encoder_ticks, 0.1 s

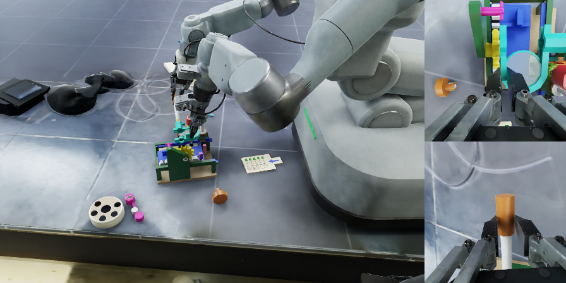R joints -46 54 -2 83 132 13 63, 497 -280 112, 29 4 -96, -95 -15 -29, 22. L joints 8 -66 61 -95 -129 2 -77, 422 19 172, 26 4 -97, 16 -99 0, 8. Camera 368 863 873, -1 -76 -65, -100 2 0
1528,2663,2021,2987,3545,2192,2761,22,2143,1293,2742,970,584,2072,1172,8

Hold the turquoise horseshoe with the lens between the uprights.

1528,2663,2021,2987,3545,2192,2761,0,2148,1289,2746,978,591,2070,1180,0
